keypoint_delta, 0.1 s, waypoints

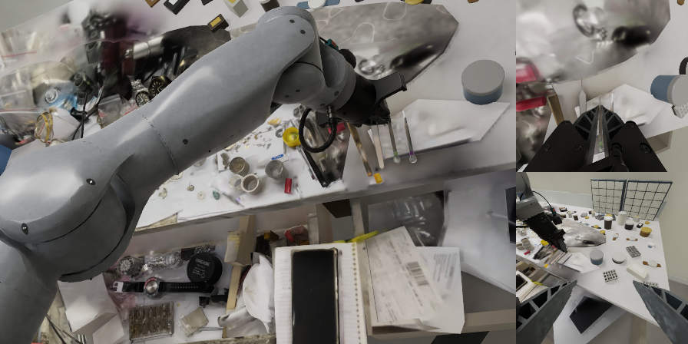R 167 541 263, -33 61 72, 91 0 42, 82. L -79 683 371, 30 95 6, 95 -30 5, 4. Camera 706, -37 84 40, 91 41 0

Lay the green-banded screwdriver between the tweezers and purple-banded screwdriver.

L500502500495503500503500501
